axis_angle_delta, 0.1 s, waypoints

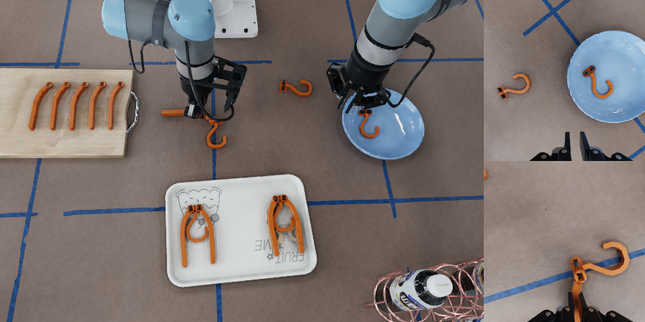R 364 -35 22, 0 0 -100, 94 -33 0, 10. L 422 281 128, 0 0 -100, 62 78 1, 17. Camera 857 -12 814, -41 8 -91, 7 100 6

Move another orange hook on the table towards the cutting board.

right position: 0.0 0.0 -0.8; rotation: 0.47 -0.71 -0.53 0.1; gripper: 0.0
left position: 0.0 0.0 0.0; rotation: 0.23 0.16 0.96 0.2; gripper: 1.6
